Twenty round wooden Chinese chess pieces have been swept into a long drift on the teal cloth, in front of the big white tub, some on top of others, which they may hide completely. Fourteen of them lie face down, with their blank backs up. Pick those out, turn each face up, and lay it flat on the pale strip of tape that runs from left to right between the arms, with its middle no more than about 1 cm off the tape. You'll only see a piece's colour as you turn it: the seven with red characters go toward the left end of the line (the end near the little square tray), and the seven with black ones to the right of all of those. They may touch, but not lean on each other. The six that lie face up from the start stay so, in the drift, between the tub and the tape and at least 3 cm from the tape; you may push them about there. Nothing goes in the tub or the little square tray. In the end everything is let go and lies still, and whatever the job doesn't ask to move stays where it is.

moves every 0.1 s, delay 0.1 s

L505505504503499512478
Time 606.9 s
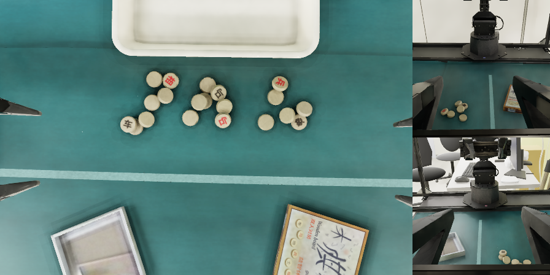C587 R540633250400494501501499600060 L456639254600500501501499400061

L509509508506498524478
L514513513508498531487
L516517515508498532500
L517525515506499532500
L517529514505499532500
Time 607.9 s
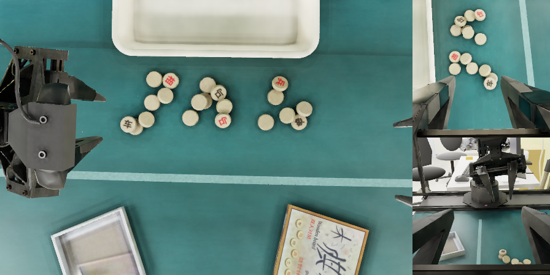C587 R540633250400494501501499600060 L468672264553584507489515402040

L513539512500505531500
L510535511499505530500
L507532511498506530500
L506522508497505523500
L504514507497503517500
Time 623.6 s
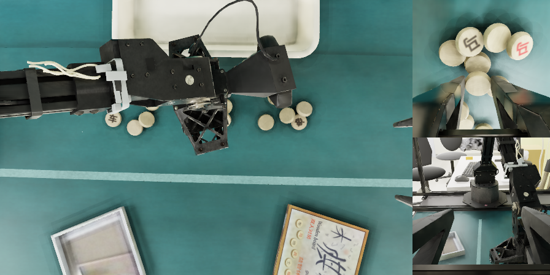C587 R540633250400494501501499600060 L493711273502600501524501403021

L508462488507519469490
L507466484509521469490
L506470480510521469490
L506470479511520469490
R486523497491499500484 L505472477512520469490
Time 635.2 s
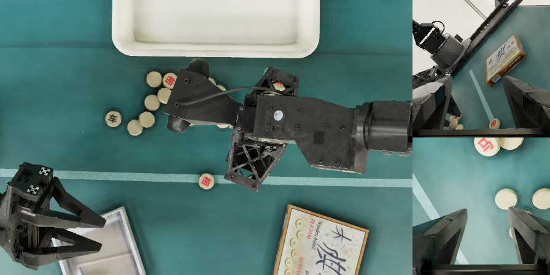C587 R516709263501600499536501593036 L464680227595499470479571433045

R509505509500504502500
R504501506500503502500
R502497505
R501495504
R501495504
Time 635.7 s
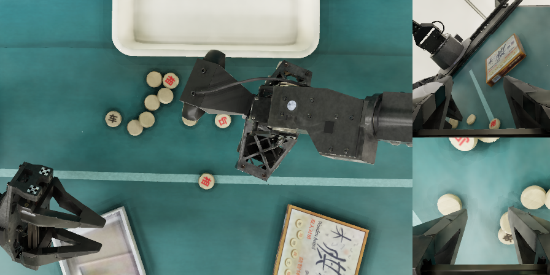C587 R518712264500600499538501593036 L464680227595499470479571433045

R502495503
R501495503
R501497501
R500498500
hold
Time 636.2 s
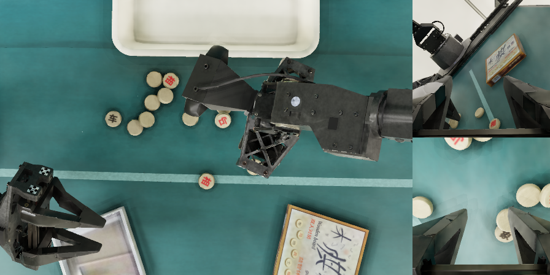C587 R519711265499600499539501592036 L464680227595499470479571433045

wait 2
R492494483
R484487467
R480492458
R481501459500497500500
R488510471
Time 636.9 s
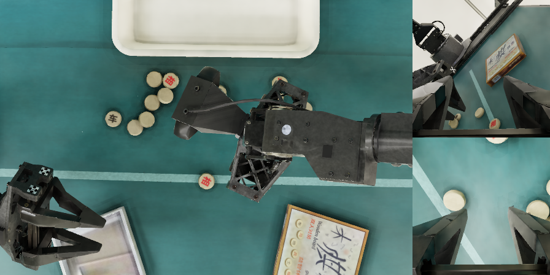C587 R515708254499600499540501592036 L464680227595499470479571433045

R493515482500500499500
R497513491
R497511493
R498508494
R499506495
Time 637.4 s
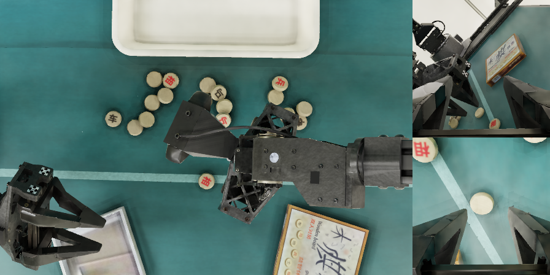C587 R513711250499600499541501591036 L464680227595499470479571433045

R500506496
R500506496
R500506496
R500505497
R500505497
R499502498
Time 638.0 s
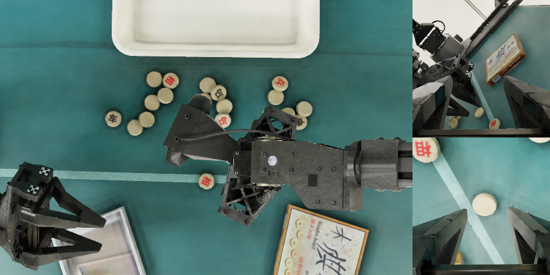C587 R513712249500600499540501592036 L464680227595499470479571433045

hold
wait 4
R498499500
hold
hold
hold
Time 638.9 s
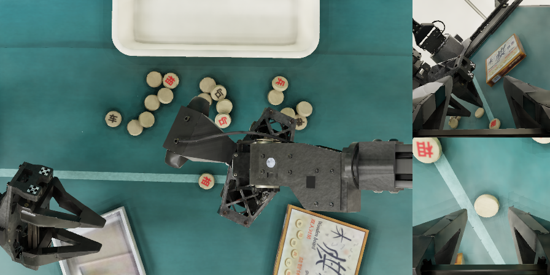C587 R513712249500600499540501592036 L464680227595499470479571433045

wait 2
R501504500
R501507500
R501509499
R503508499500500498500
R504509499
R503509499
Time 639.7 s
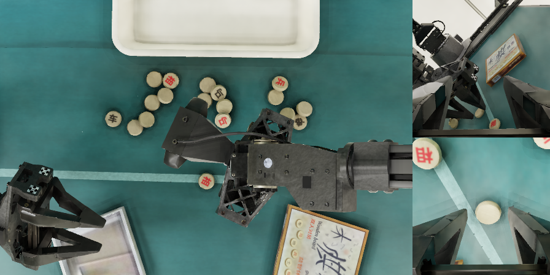C587 R513715249501600499540501592036 L464680227595499470479571433045

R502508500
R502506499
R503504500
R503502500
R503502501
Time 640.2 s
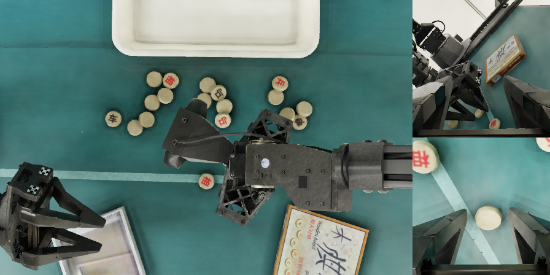C587 R513717249501600499540501592036 L464680227595499470479571433045

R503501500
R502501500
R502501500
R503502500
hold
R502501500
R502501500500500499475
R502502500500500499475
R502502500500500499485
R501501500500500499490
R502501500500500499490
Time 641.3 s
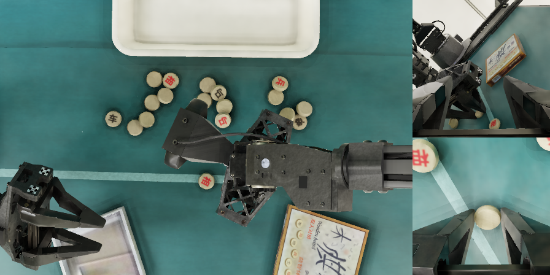C587 R513717249501600499540501592021 L464680227595499470479571433045

R502501500500500499490
R501490500
R500479500
R495469499500502513490
R488461499500505527490
R485460497499507535490
R485462497498506536490
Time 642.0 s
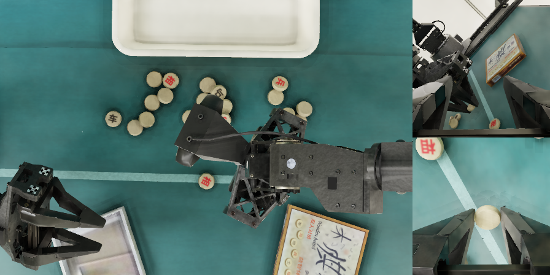C587 R513708249481598499544509590021 L464680227595499470479571433045

R485464495497506536490
R483465495496506536490
R483467495495505536490
R483468495495505536490
R485473499496506533490 L520501515500493500500
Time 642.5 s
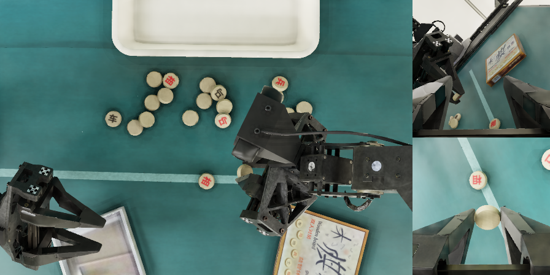C587 R506696247435576498539536584021 L464680227595499470479571433045

R489479497496503524490 L520501515500493500500
R488478495496499526490 L536501527500486500500
R486477494496500530490 L544501530499484500500
R485476495495503534490 L550502535500483500500
R486481495494504534490 L546501528500487499500
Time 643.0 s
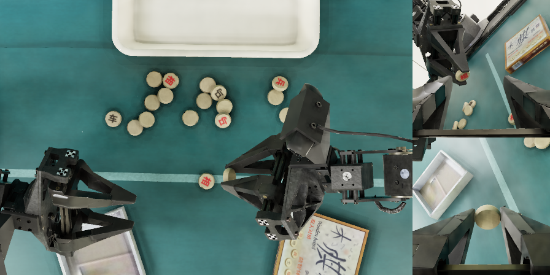C587 R501687246409542498524557578021 L478681238599501487491570429045

R488483495494505534490 L541500520500490499500
R491486497494504529490 L532499511500494499500
R493489498494503525490 L525498506501496499500
R496493500497502515490 L520498504501497499500
R498495500499501507490 L518497503
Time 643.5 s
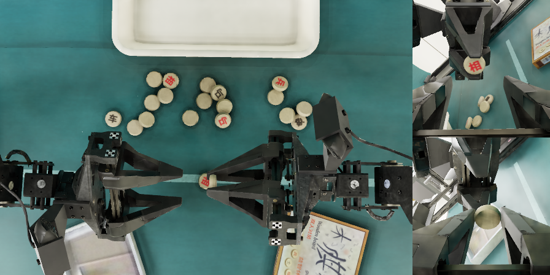C587 R497682244400504501503569572021 L490682242600501496497570429045

R498496499500500503490 L515497502
R498497499 L513497502
R498496499 L514497502
R498497499 L516496502
R498497499 L516496503
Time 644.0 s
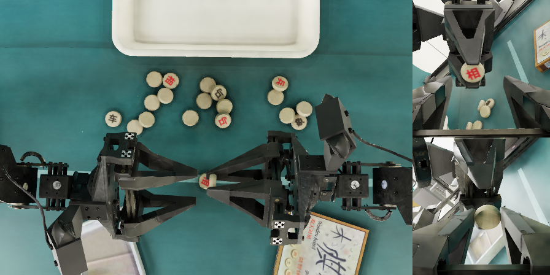C587 R497682244400502501502569572021 L494682242600501497497570429045

R498498499 L515496502
R498498500 L511496502
L508495502
L507495501
L506496502
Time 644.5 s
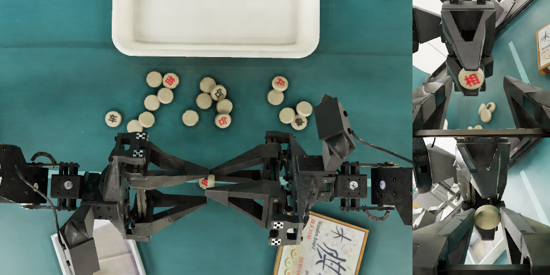C587 R496681244400501501501569572021 L497682243600501497497570429045

L505496502
L505495502
L504496502
L503498500
hold
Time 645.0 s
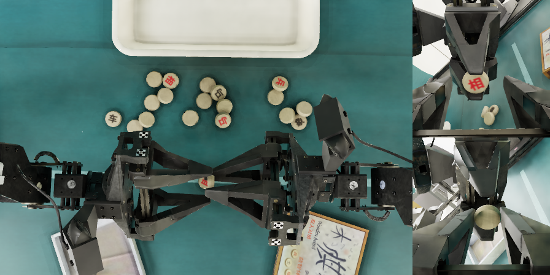C587 R496681244400501501501569572021 L498681243600500498498570429045

hold
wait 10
L501499501
L501499501500500500466
L501499501500500500466
L500499501500500500479
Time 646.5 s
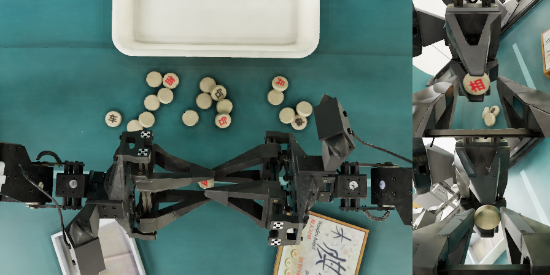C587 R496681244400501501501569572021 L498681243600500498499571429021

L500499499500501500490
L500499499500500500490
L500499500500500500490
R501500501500501500515
R500499500500501500515
R501500500500500500511
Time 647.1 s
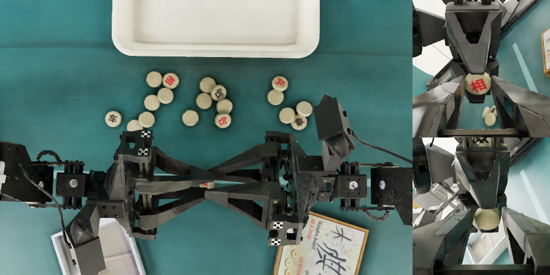C587 R496681244400501502502569572034 L498681243600501498498571429021

hold
L500498500
L500498500
hold
R515500499 L498498500
R530500499 L496498500
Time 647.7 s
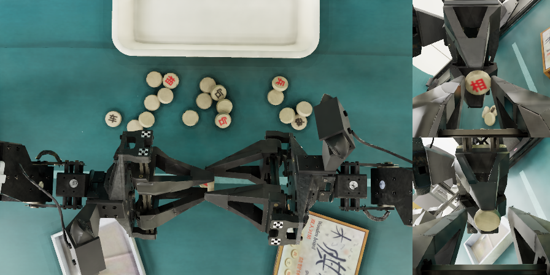C587 R497681244400501501502569572035 L498681243600501498498571429021

R524503504492499489500 L488502501498502511490
R510505510485498478500 L479507500496503524490
R501512517484500470500 L471512502495503532490
R497515521487502468500 L466515503494503535490
R495517519492504468500 L462519504495500536490
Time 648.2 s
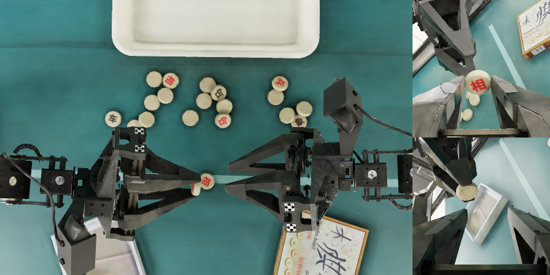C587 R503685248405532497525578558035 L491682243595531493474563426021

R495520518495505467500 L460521504496499536490
R495520517498507468500 L458523502496497536490
R495520518502508468500 L458522503498496536490
R495521519506509469500 L460518503499495533490
R496523516506510468500 L461517501498495531490
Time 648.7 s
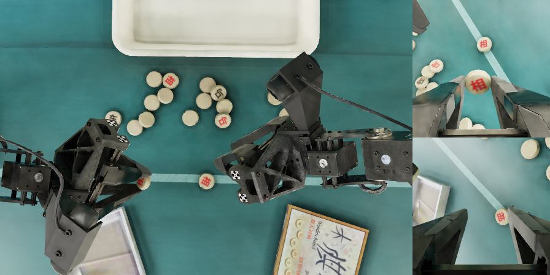C587 R502695255432573506565557550035 L473691245566575494450538422021

R498524512508512469500 L462517501498495528490
R498522512511514471500 L463517500498494525490
R499519513515514474500 L464518500499493526490
R500518515518515475500 L466517499500494529490
R500515514517513479500 L466520499501496526490
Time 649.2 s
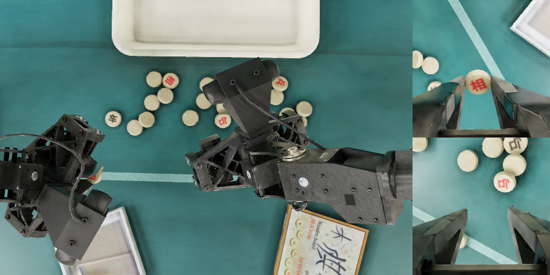C587 R502706261473592530591514538035 L456698247531595498448515416021

R501512513516512483500 L465524499501497522490
R499507510510508490500 L469525498501499517490
R500504509505504495500 L471526498501500516490
R498500505502502499500 L477524499501501513490
R498498503 L483521499501501510490
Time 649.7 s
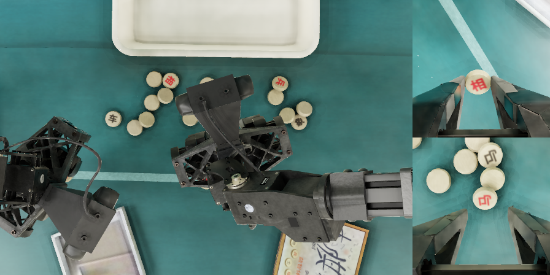C587 R503711264491590543595495531035 L446706247509600500447505415021

R498497504 L489519498501501508490
R498497504 L491519499501501507490
R498497504 L492518499501500506490
R499497503 L493517499500500505490
R500499502 L494516499500500504490
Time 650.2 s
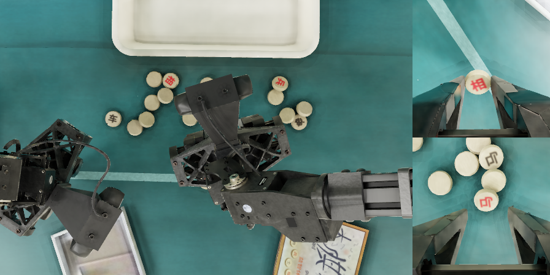C587 R502710264491590544595495530035 L445711247504600500447502415021

R499499502 L494514499500501504490
L493513499501501504490
L492512499500501504490
L492510499500501504514
L492508500501501504511
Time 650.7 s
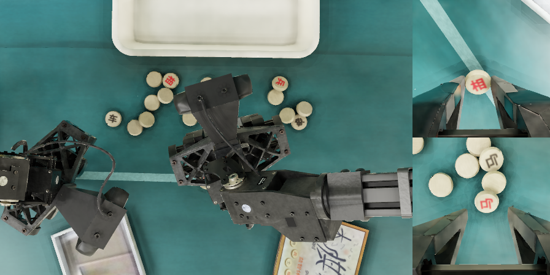C587 R502710265491589544595495529035 L446714247504600500447502415024

L491507500501501504507
L491507499500501504500
L491507499500500504500
L493505499500501503500
L496502499
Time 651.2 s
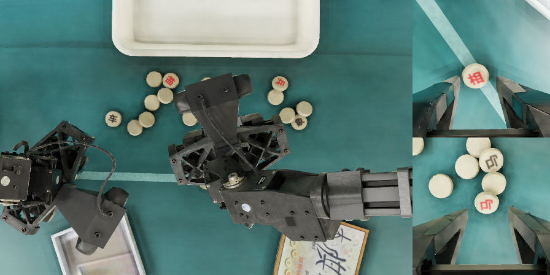C587 R502710265491589544595495529035 L444715247501600500447501415031

L498501499
L498501499
hold
hold
hold
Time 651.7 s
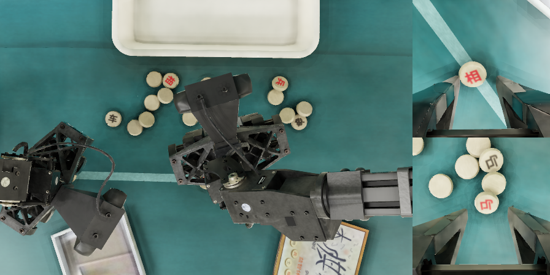C587 R502710265491589544595495529035 L444716246500600500447501415031

hold
R500504502501500500500
R499507503501500501500
R500509504502499501500
R501508505
R502507504
R503508505
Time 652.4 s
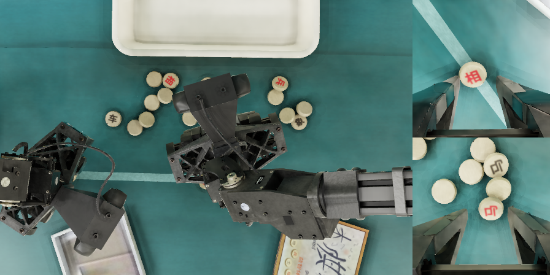C587 R501712266489588545595496530035 L444716246501600500447501415031

R503509504
R503509505
R503507503
R504505502
R504503501
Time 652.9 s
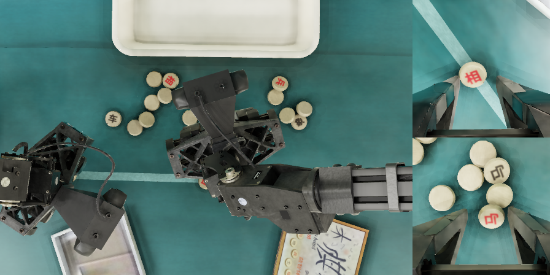C587 R500714267489588546595496530035 L444716246501600500447501415031

R504502500
R504502501
R503502500
R503501500
hold
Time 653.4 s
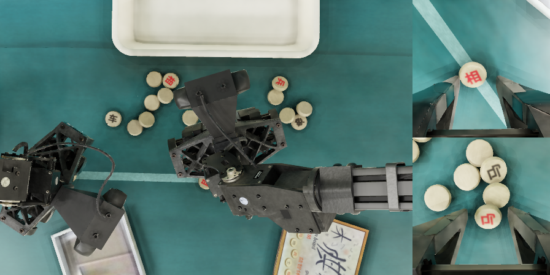C587 R502715267490588546595495530035 L444716246501600500447501415031

hold
hold
hold
R499499501500500501475
R500499501500500501475
R499499500500500500486
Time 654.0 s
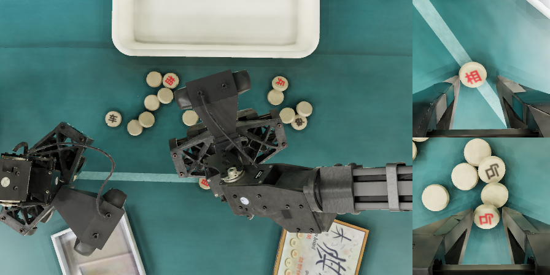C587 R502715267490588546595495530021 L444716246501600500447501415031

R500499499500500500490
R500500500500501500490
R499499500500500500490
R501490495
R502480489
R498476489490499499490
R494477489481496497490
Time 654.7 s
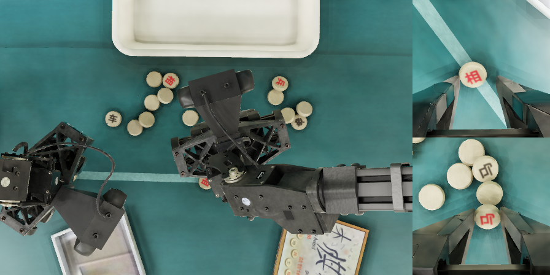C587 R503712266493590543595493530021 L444716246501600500447501415031

R489483492475497496490
R487487498473500496490
R488495497474501496490
R489503495475501496490
R492507495484501497490
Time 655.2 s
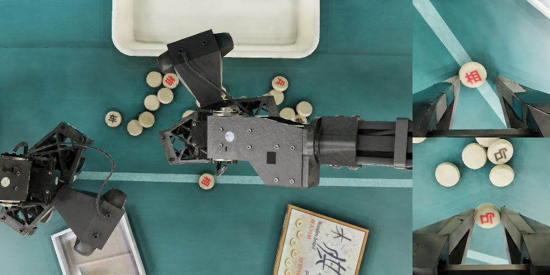C587 R500708264500600506594498534021 L444716246501600500447501415031

R493506496492501500490
R494508496
R495510496
R497509497
R498506497
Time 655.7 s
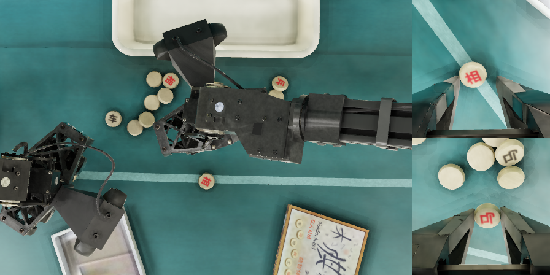C587 R499711263500600499595500533021 L444716246501600500447501415031

R499507497
R499511497
R500512497
R500511497
R500509497
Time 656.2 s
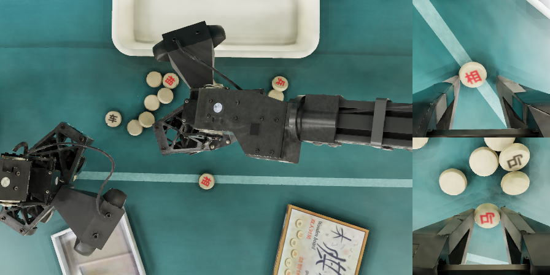C587 R499714263500600499595501532021 L444716246501600500447501415031

R500509496
R500506497500498499514
R500506497500498499511
R499504497500499500507
R499503496
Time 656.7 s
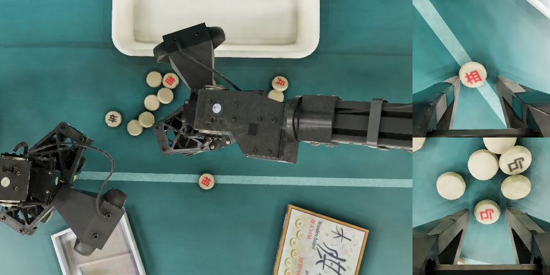C587 R499715263500600499595500533032 L444716246501600500447501415031

R499502497
R500503497
R500502498
R499501497
R500501498
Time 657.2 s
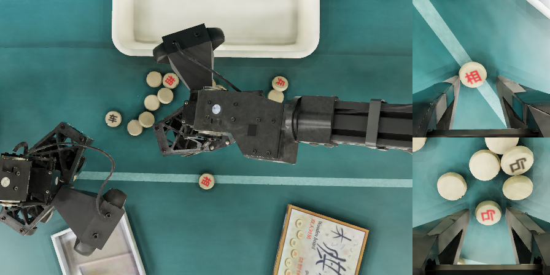C587 R499716263500600499594500533032 L444716246501600500447501415031

R500501498
hold
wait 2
R500488500
R500476500
R514461509500510501505
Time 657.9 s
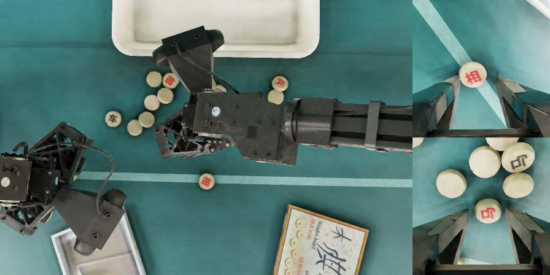C587 R500715262503600499594498533032 L444716246501600500447501415031

R525448517500520503505
R537462526500527504500
R545483533500528503500
R540501529500525502500
R532508523501521502500
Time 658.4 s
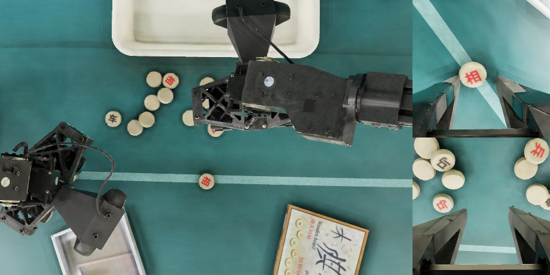C587 R515705271500600499600500501036 L444716246501600500447501415031

R521511514500516502500
R514510509500511502500
R508506507500507502500
R504504505500505501500
R502500504501503501500
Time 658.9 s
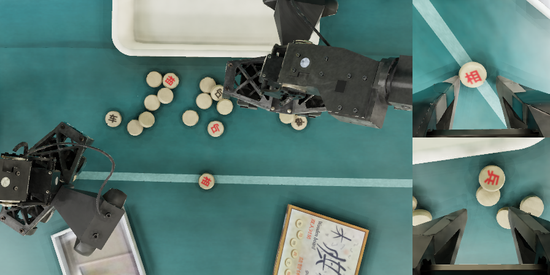C587 R521710274498600500599502487036 L444716246501600500447501415031

R501499504
R502499503
R501497503
R501497504
R500497503
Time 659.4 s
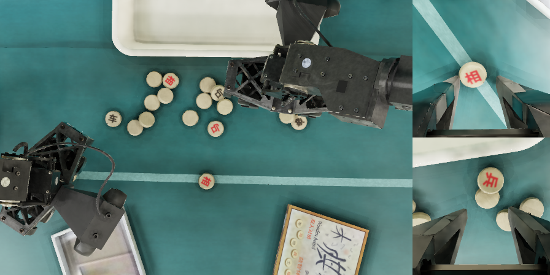C587 R521710274498600500599502486036 L444716246501600500447501415031

R501498503
R501499502
hold
hold
hold
